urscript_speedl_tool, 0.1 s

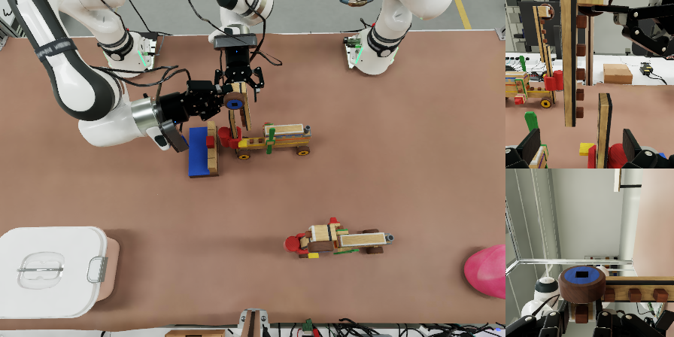R -71 544 405, 96 -4 29, 4 100 0, 32. L -52 685 471, 6 31 -95, -100 0 -6, 90. Camera 933, -2 94 35, 100 2 0

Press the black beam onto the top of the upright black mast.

speedl(in_tool([0.000, 0.000, 0.000, 0.00, 0.00, 0.00]), a=5) # right
rq_move(254) # right
speedl(in_tool([0.000, 0.000, 0.000, 0.00, 0.00, 0.00]), a=5) # left
rq_move(1) # left
